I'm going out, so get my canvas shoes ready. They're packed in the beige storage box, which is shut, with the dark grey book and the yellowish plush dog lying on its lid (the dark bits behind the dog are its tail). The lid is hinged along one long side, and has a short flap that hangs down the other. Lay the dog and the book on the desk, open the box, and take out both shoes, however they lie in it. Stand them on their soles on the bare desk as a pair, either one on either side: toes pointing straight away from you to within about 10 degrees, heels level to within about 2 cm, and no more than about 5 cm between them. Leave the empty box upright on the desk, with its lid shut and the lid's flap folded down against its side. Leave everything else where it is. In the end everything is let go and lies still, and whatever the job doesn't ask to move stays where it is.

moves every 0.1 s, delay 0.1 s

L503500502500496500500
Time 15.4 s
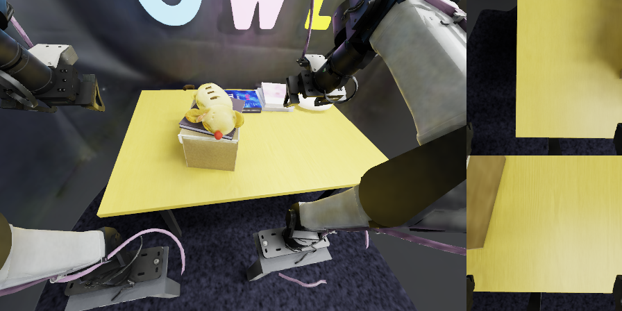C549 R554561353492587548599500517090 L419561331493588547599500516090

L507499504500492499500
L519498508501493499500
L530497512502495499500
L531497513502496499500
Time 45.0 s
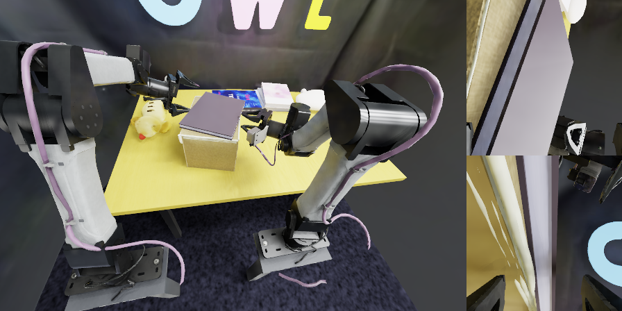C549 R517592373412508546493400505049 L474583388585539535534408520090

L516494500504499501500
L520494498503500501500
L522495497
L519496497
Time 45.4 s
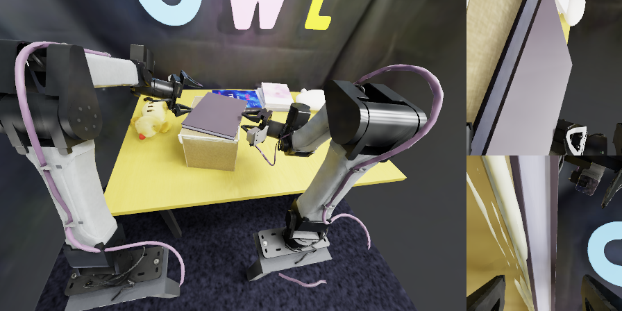C549 R517592373412508546493400505049 L477583388584539537535408518090

L516497497
L514497498
L513497497
L515497496
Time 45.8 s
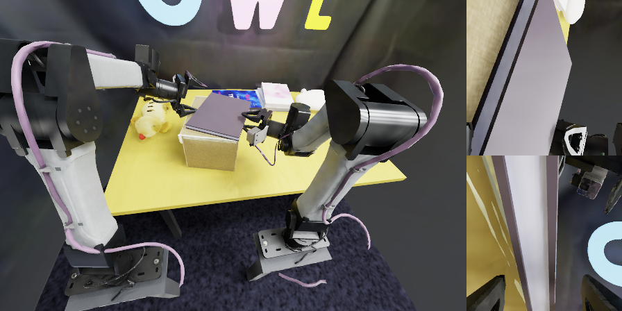C549 R517592373412508546493400505049 L480582387584539537535408518090

L515497496
L515497496
L512498498
L509497498
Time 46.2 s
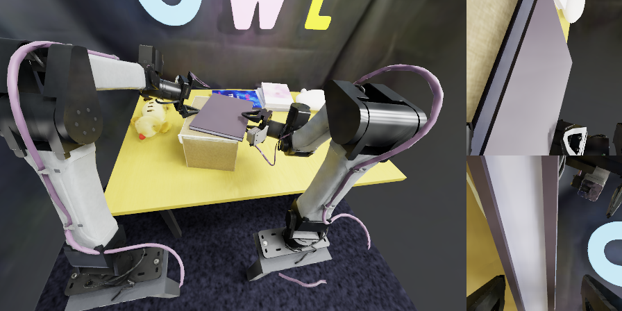C549 R517592373412508546493400505049 L483582386584539537535408518090

L507497499
L506497499
L506497499
L506497499
L506497499
L505497499
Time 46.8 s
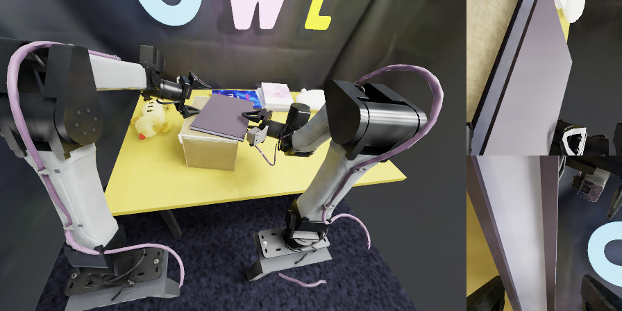C549 R517592373412508546493400505049 L484582386584539537535408518090

L504498499
L502498500
L500498500
L500498500
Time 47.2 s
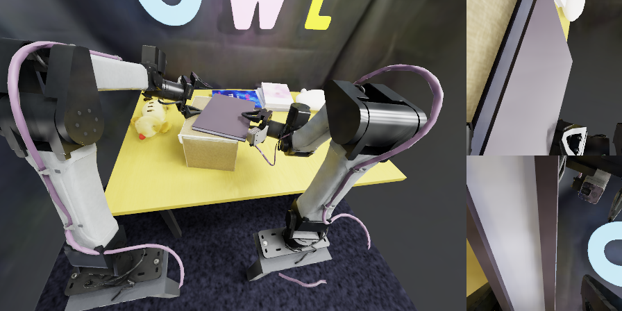C549 R517592373412508546493400505049 L485582386584539537535408518090

L500498500
L500497500
L500497500
L500498500
L500497500
L500498500
L500498500
L500498500
L500497500
L500497500
L500498500
L500498500
L500498500
R500500500500500500460 L500497500
R500500500500500500460 L500498500
R500500500500500500472 L500497500
R500502500498500500483 L500498500
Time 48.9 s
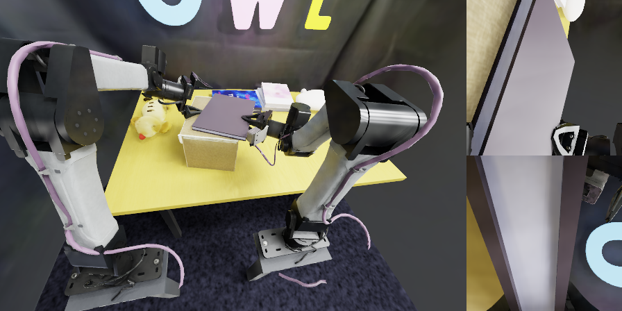C549 R517592373412508546493400503018 L485582386584539537535408518090

R500502500498500500483 L500498500
R500502500498500500483 L500498500
R500502500 L496498497499502499500
R500502500 L491498494498504499500
R502496500499500501490 L478494497499503499500
R503489500500499503490 L465489502500503499500
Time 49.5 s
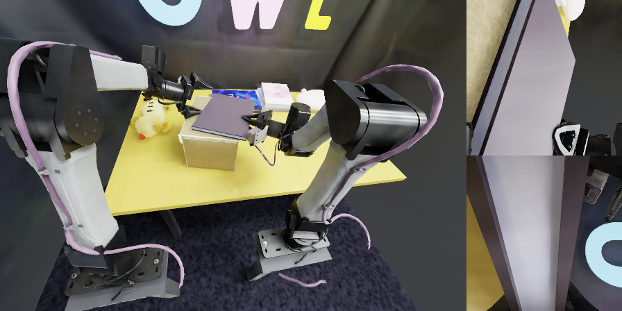C549 R517592373412508546493400503018 L485582385585540536536408518090

R507479501503501503490 L456488508503500498500
R511469502505502504490 L446491516506496499500
R512463502507502505490 L449502516505495500500
R521456508511507504490 L451507518508493500500
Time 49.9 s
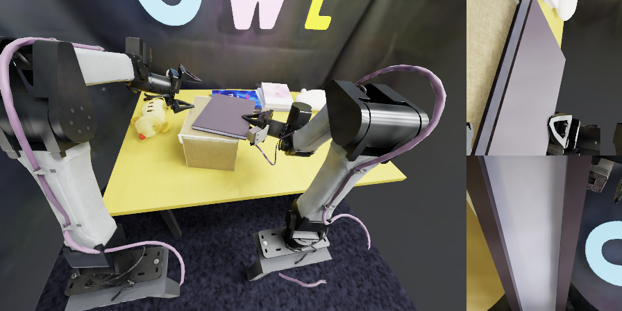C549 R518590373412507546495400505018 L475577386585537537534407515090

R528451514514511503490 L452508522514492501500
R537453519517517502490 L463521513516492501500
R542454523518521501490 L474532503516492501500
R533458519518517500490 L484524500513493501500
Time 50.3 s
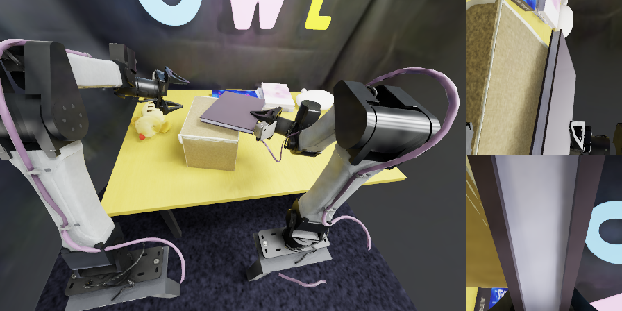C549 R526587376417506555499400508017 L464583388583534545532406511090

R532459518519517499490 L489513500514494502500
R532460517519517498490 L489506501515493502500
R535460518520518497490 L490513496513493502500
R542461520519522497490 L489518496508493502500
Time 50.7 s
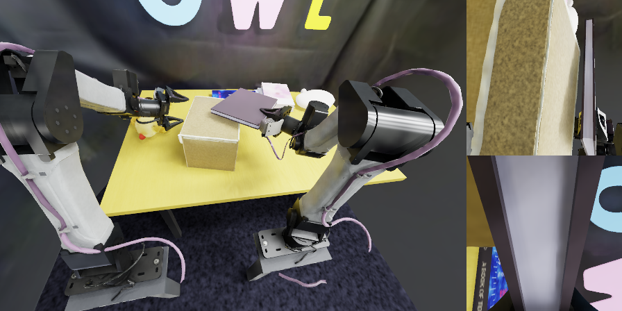C549 R535587381427506568500400508017 L465594382582530549531405507090

R546460523520524497490 L489517500506493502500
R539460519520521496490 L488508504506494502500
R541460520520521496490 L489502508506495503500
R544460521520522496490 L489497510506495503500
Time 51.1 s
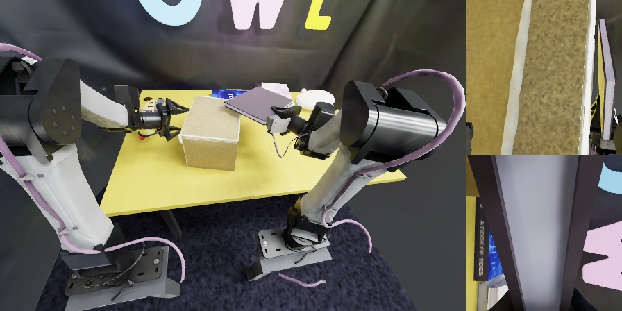C549 R546587386442506581500400508017 L465600378581529551530405507090

R538460519520519495490 L489497510505496503500
R543457521521521495490 L489498509504496502500
R546453523522522493490 L489499508503496502500
R538449521523518493490 L489499508503496502500
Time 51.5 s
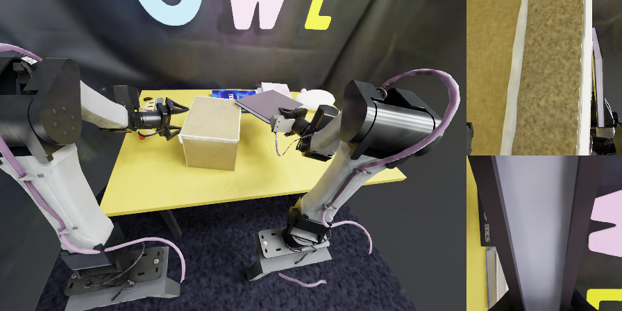C549 R556591389457509590501401511017 L465600379581529552530405505090

R543451523524519492490 L489499507503496502500
R548455525523521491490 L489500507502496502500
R542455522523518491490 L489500507502496502500
R542455522523517490490 L489500507502496502500
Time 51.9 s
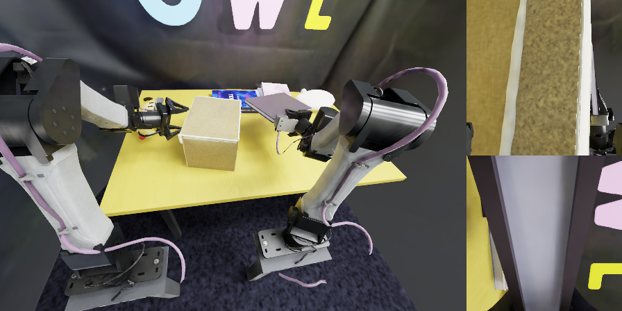C549 R565595394471512595502401513017 L465600379581529552530405505090

R541453523525515489490 L489500507502496502500
R537449523526513488490 L489500507502496502500
R539454523525513488490 L489500507502496502500
R539456522524513488490 L491500507502497502500
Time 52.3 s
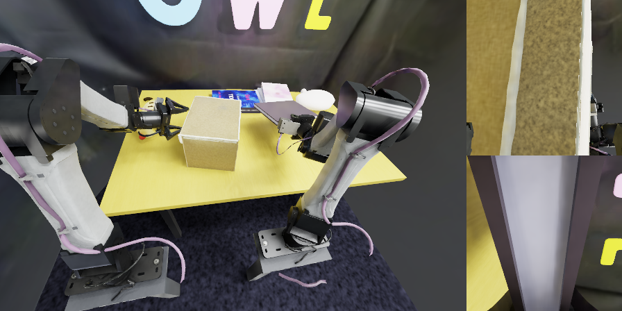C549 R575603398484517597502402517017 L464600379580529552531405505090

R539458524524512488490 L493499505502498502500
R539462524523511488490 L494499505502498501500
R537465524522510487490 L494499504
R534463523521509487490 L495499504
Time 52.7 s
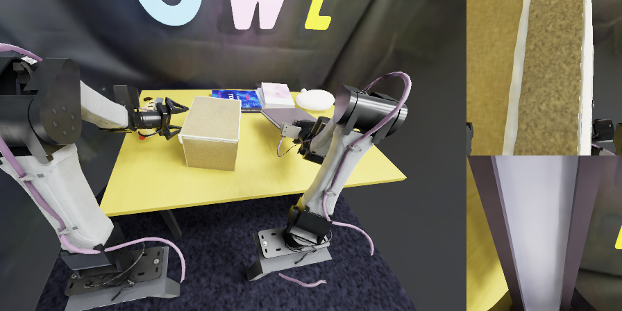C549 R583613401493522597502402522017 L464600380579529553531405505090

R528465521519507487490 L495500504
R524468520517505487490 L495500503
R520472519514504488490 L495500503
R517478518512503489490 L495501503
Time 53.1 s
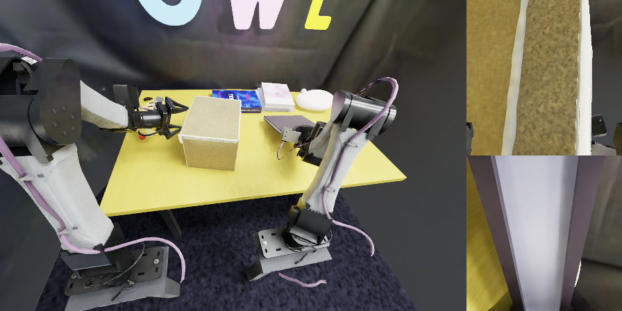C549 R587623403498527596501404527017 L464600380579529554532405504090

R515480518510502490490 L495501503
R515487517508503492490 L495501503
R513488515507503494490 L495500503
R512490513506503495490 L495501503
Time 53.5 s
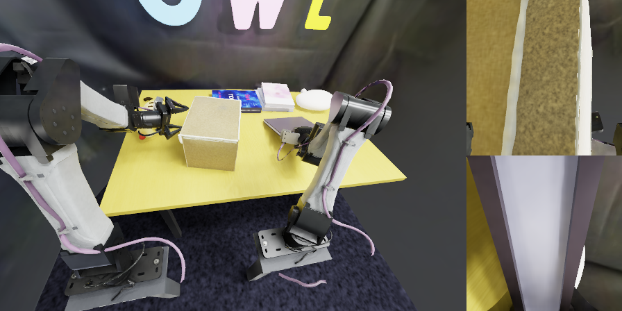C549 R589625405499529596495404528017 L464600380579529554532405504090

R511489510506503497490 L495501502
R511489509506503497490 L495501502
R511503505498503498526 L496501502
R510517501490504498526 L496501502
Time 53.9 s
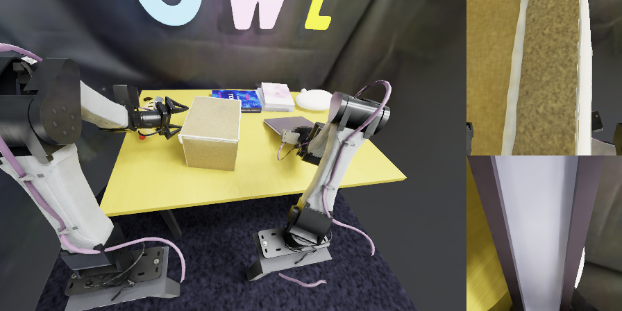C549 R589626405499529596494404529019 L464599380579529554532405504090

R509513501488503497521 L495501502
R508499504491502496500 L495501502
R509485498496501495500 L495501502
R508483487497502495500 L496501502
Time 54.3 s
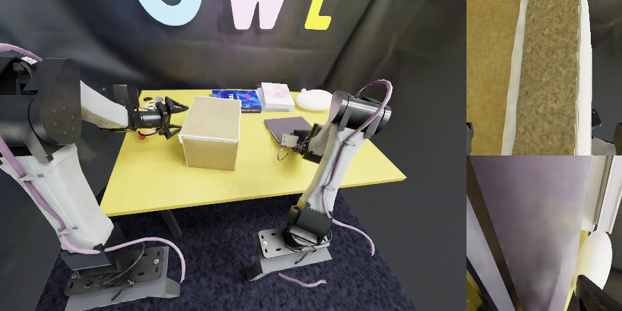C549 R589633403500542591494410542042 L464599380579529554532405504090

R507484475498502497500 L496501502
R505484467499503500500 L496501502
R505477468501504504500 L497501502
R503470471504505507500 L497501502
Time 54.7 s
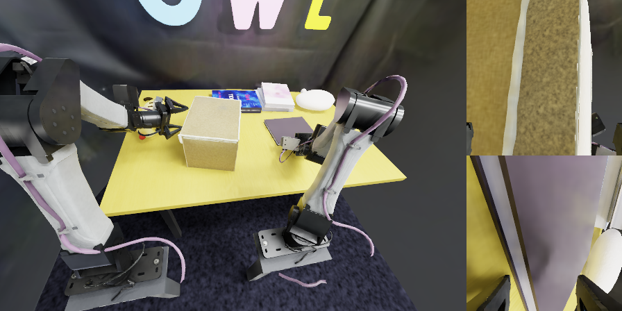C549 R589632394501550587495413550042 L464599380579529554532405504090

R501473483505504507500 L497501502
R500473488505504508500 L497501502
R500475492505504509500 L497501502
R500475490505505510500 L497501502
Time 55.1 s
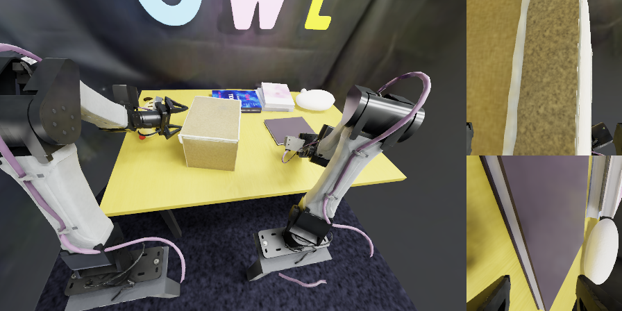C549 R589626387501548587502413548042 L463599380579529554532405504090

R501475492505505509500 L498501501
R501479494505504508500
R502483496504503506500
R502486496504503505500
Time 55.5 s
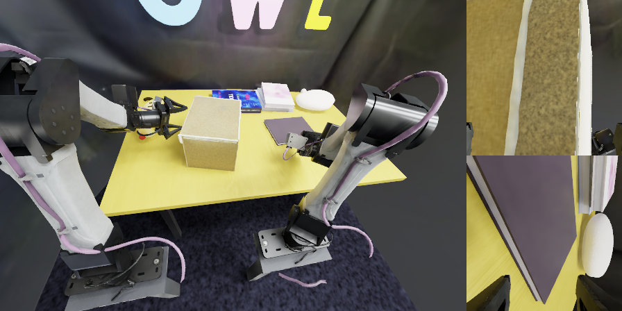C549 R588621385501546589510412546042 L463599380579529555532405504090

R502485496504503505500
R502484496504503505500
R503482497504503505500
R503483497504503504500
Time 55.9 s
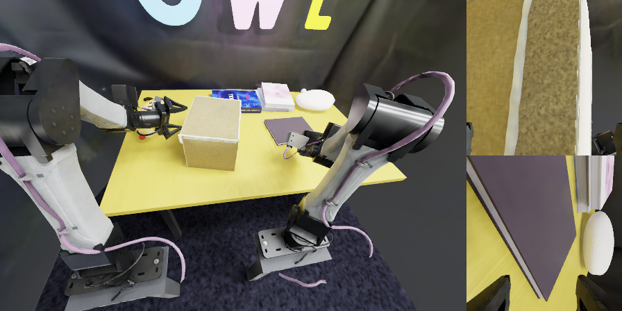C549 R587619383500546589514412545042 L463599380579529555532405504090

R503487498504503503500
R502491499503502503500
R503492500503502502500
R504491501503502501500
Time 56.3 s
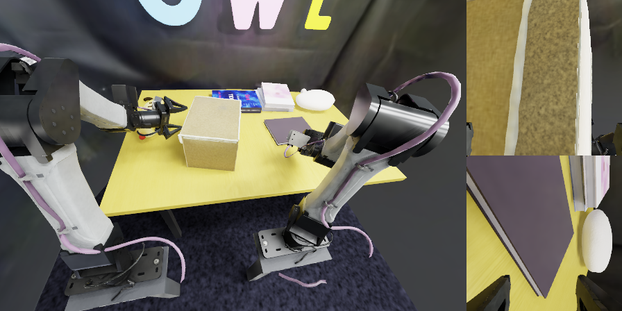C549 R587617382500545589517412545042 L463599380579529555532405504090

R504491501503502501500
R504490501503501501500
R504490501504501500500
R504489502504501500500
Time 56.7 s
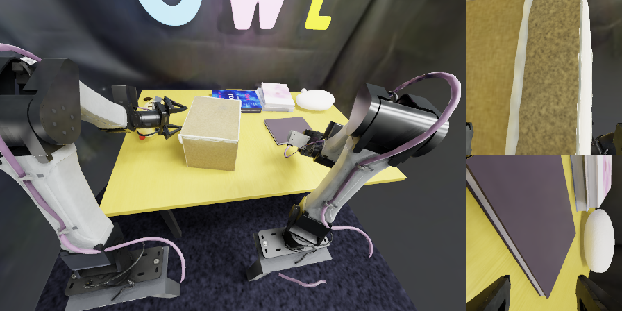C549 R587618382500546589518413545042 L463600380579529555532405504090

R504489502504502500500
R504489502504502500500
R504489502504502500500
R505489502504501500500
R505489502504501500500
R504490502504501499500
R503490502504501499500
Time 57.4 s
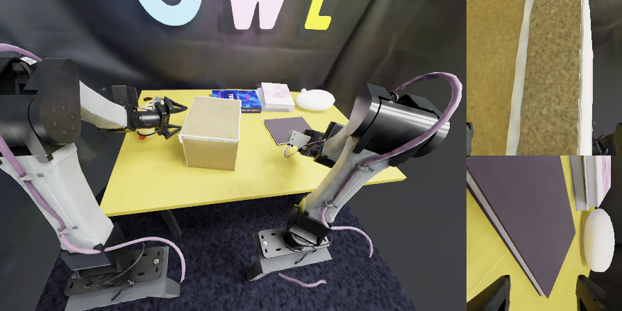C549 R587617382500546589518413545042 L463600380579529555532405504090

R503490502504501499500
R503490502504501499500
R503490503504501499500
R503490503504501499500
R503491502503501499500
R503493502503501500500
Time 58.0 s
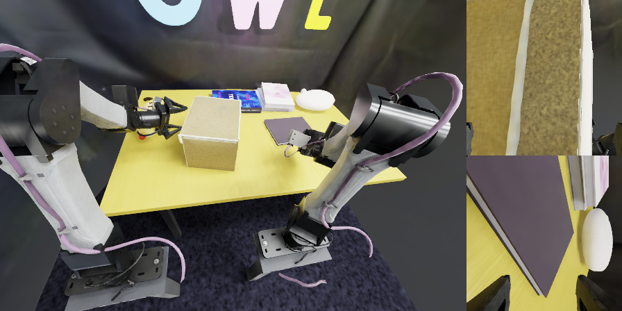C549 R587617382500545589518412544042 L463600380579529555532405504090

R503493502
R503494502
R503494502
R503494502
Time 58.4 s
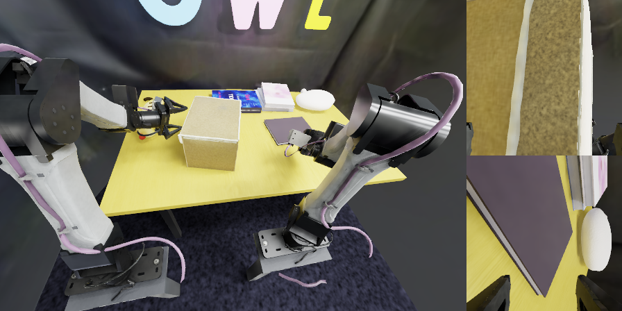C549 R587616382501545589519412544042 L463600381579529555532405504090

R499494497502503501513
R494493492501505503513
R484489485501505504507 L504499504501499500500
R476486481500505504500 L507497507502499499500
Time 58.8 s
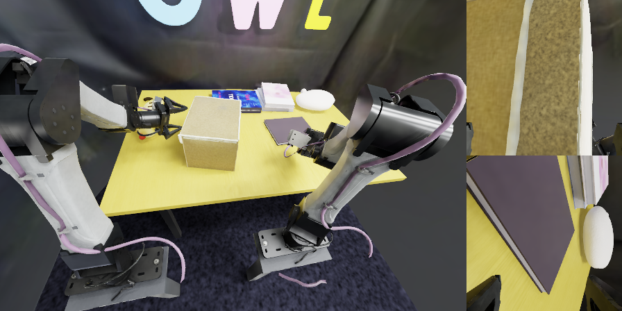C549 R586616380501545589521413543054 L463600381578529555532405504090

R473488480500504504500 L510497509502498499500
R473491478498505504500 L514498507501499498500
R473494476497506504500 L519500505
R473495474496507504500 L522501503500501497500
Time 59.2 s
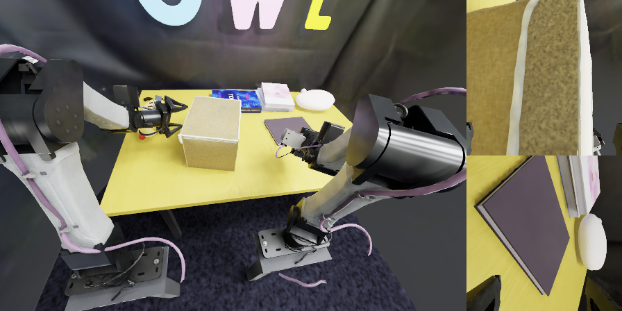C549 R575610373501543590524412542054 L463600383577527557532405502090

R473493474497508504500 L519503501499501497500
R476493474497509504500 L515503500498501498500
R479496475497510503500 L512503499498501498500
R480494476498510503500 L510502498
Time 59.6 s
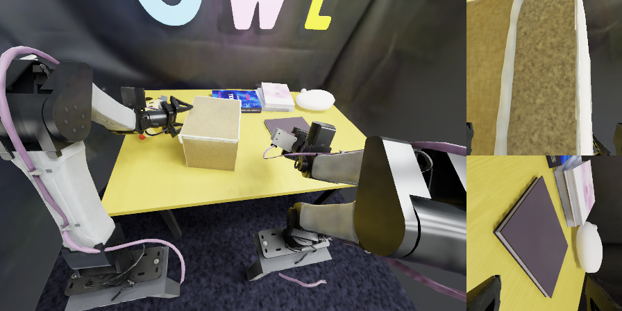C549 R563604366501541591527412539054 L467600384578526557531405501090

R481492476499511502500 L508502498
R482490477500511502500 L507502497
R482488479501511502500 L507501497
R483490481501511502500 L507501496497501498500
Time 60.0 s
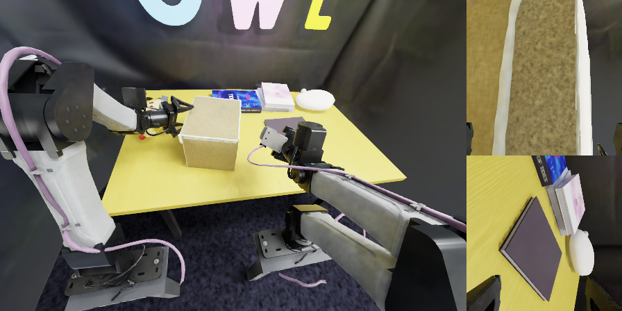C549 R551597359501536593529411535054 L468600384578526557531405501090

R483488482502511502500 L507500496496501498500
R493489488502511502500 L507500496496501498500
R492483490503511502500 L507497496497501498500
R487476491505510504500 L507494496497501498500
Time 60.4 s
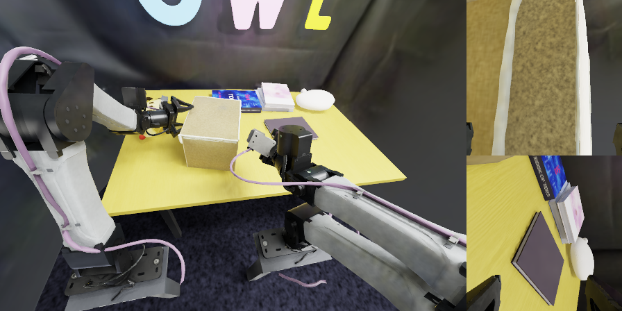C549 R542595353500535594531411533054 L468600384578526557530405501090

R476469490507507505500 L507491496497501498500
R484471493507507505500 L507490496497501498500
R486473494507508505500 L507487495498501498500
R481475494506507505500 L507483495498501498500
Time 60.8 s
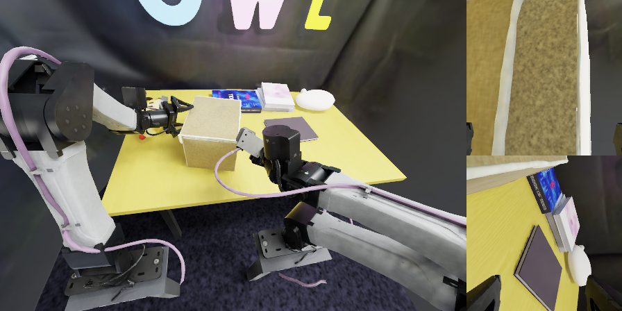C549 R532590348498532595533411530054 L468600385578526557530405503090

R472473493507505506500 L507480494498501497500
R479474496507505506500 L507479494498502498500
R479474497507506507500 L507472495500502497500
R475474497507505507500 L506468495501502497500
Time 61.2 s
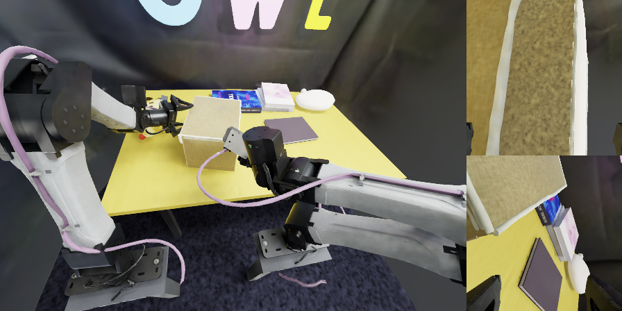C549 R522587345495530595534411530054 L468599384578526556529404505090

R465472497507503508500 L505464494501502497500
R472475499506504507500 L505467493501502497500
R472477501506505508500 L506465493501502497500
R468477501507504508500 L506465493500502497500
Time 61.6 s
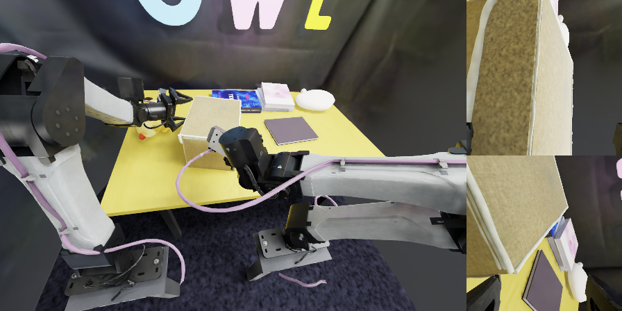C549 R511585343492528596533410529054 L468592385578524557528404502090

R460476500507503509500 L505462493500502497500
R469478501506503508500 L506466493501502497500
R469478502506504509500 L508466492501502497500
R468479502506504508500 L510468491500502497500
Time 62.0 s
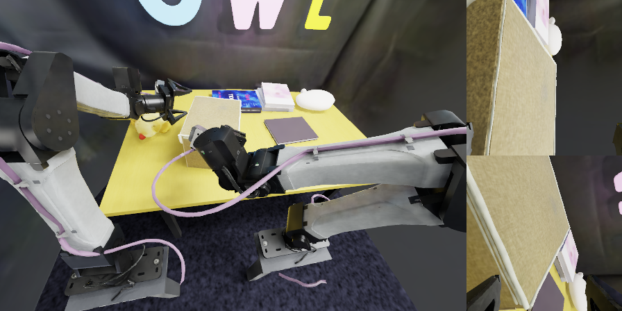C549 R500583342489526596534410528054 L468584386578523558527404500090

R463481502506504507500 L511468492500502497500
R467483502506504507500 L510467492501502497500
R479484503505504507500 L509473492501502497500
R483484502505504507500 L510478492500502498500
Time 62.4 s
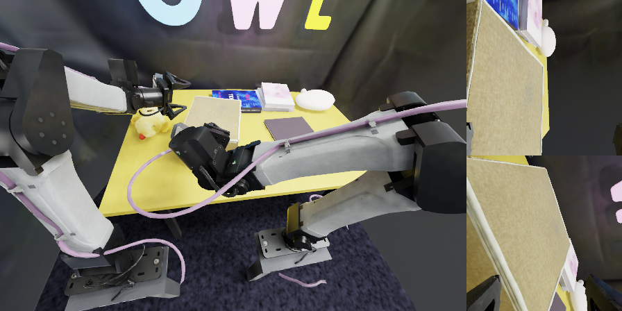C549 R489582341488524596536410527054 L468579386578521559526404499090

R485485502505504506500 L510481492499502498500
R483486502504504506500 L511481492500503498500
R485487502504504505500 L510481492500502498500
R487487502504504505500 L510481491
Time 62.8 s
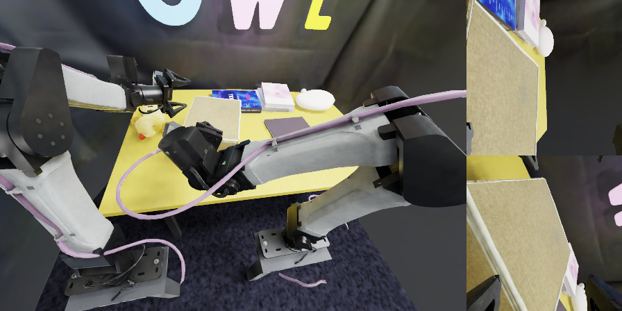C549 R485581341487522597537411525054 L468577386579521558526403500090

R488488502504504505500 L510481491
R488488502503504505500 L510480491
R488488502503504505500 L509481492
R490488501503503504500 L509482492
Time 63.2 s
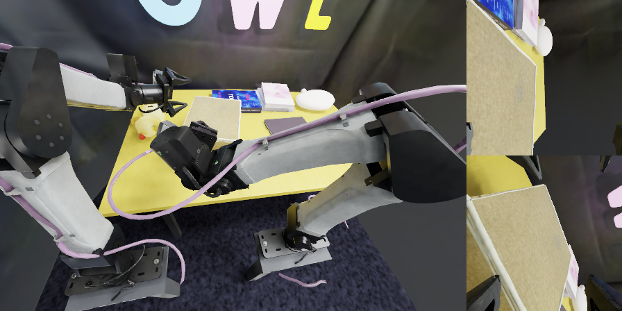C549 R482580341487521597539411524054 L469576386579521558525403500090

R494491501503503503500 L509483493
R496492502503504502500 L509484493
R497492502503504502500 L508484493
R497492502503504503500 L508485492
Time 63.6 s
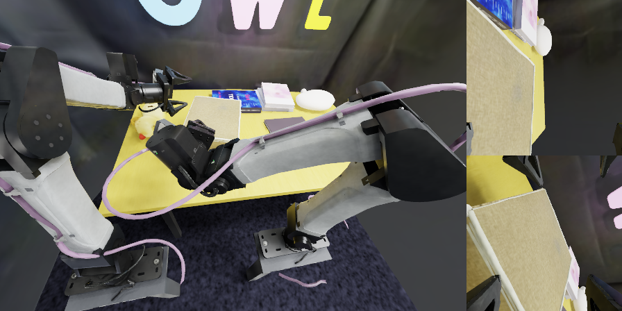C549 R480580341487521597539411524054 L469575386579520558525403500090

R497491502503503503500 L508485492
R497490502503503503500 L508485492
R497491502503503503500 L508485492
R497491502503503502500 L508485492
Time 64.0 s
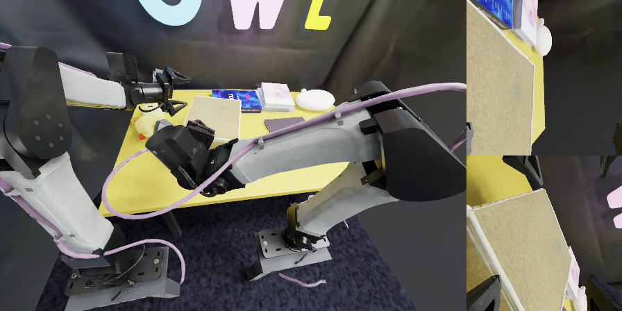C549 R480580341487521597540411524054 L469575386579520558525403500090

R497492501503503502500 L508485493
R498492501503503502500 L506487494
R498492502502503502500 L503493496
R498492502502503501500 L502498498
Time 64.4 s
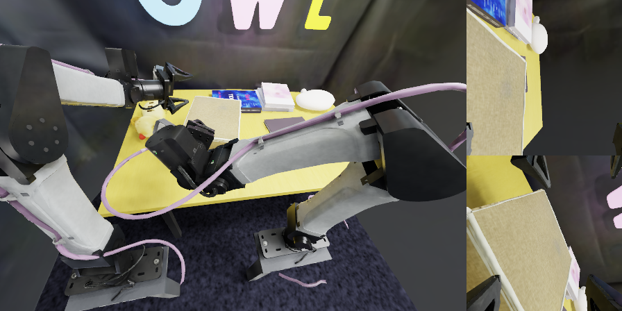C549 R480580341487520597540412524054 L471572384580519557525403498090

R498493502502503501500 L501499499
R498493502502503501500 L501499499
R498492502502503501500 L501499499
R498492502502503501500 L501499499
R498492502502503501500 L501499499
R498492502502503502500 L501499499
R498492502503503502500 L501499499
R498494501502503501500 L501499499
R499495501502503501500 L501499499
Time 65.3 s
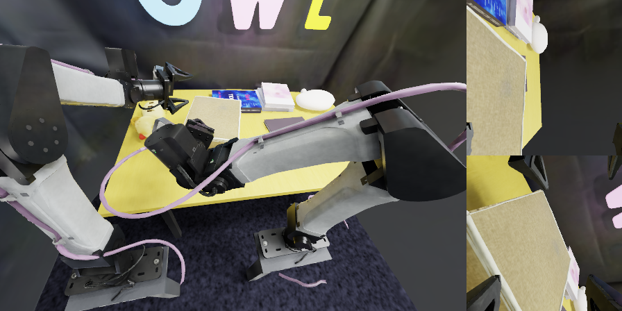C549 R480579341487520597541412523054 L471572384580520557524403499090

R498495501502503501500 L501498499
R499496501502502501500 L501498499
R498496501502502501500
R498495501502502501500
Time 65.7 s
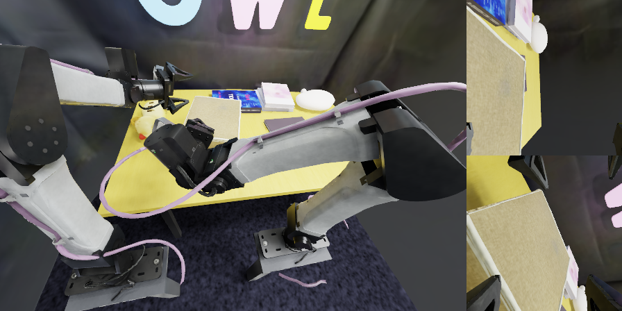C549 R480579341488520597541412523054 L471571384580519557524403499090

R498496501
R498496501
R498496501 L495505497501502501500
R498496501 L490510495502503503500
R499496501 L478518497503502504500
R499496501 L468526500504500504500
R499495500 L470526502503498503500
